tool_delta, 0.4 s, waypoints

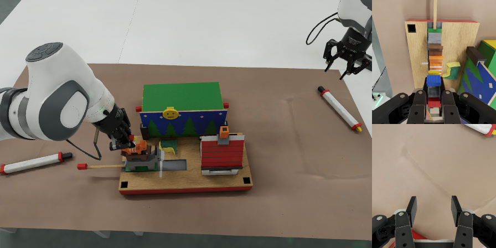R 509 563 609, 0 100 -1, 67 -1 -74, 51. L -162 606 359, 27 96 2, -6 -1 100, 18. Camera 827, 0 82 57, 100 0 0

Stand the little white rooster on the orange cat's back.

R500500500500500500501 L500504502500500500482
